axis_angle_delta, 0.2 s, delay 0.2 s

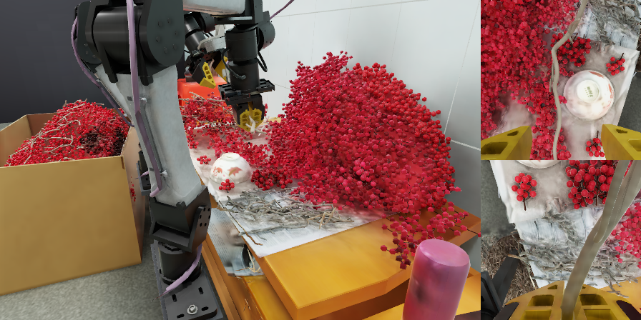R 191 -51 188, 14 11 -98, 98 -15 13, 2. L 196 166 253, 35 -51 -78, -92 -36 -18, 46. Camera -50 -642 368, 32 87 -37, 94 -35 -1

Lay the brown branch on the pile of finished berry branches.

right rotation: -0.01 0.75 -0.66 0.1; gripper: 0.0
left position: 1.1 -1.1 -2.1; rotation: 0.68 0.30 0.67 0.4; gripper: 4.5
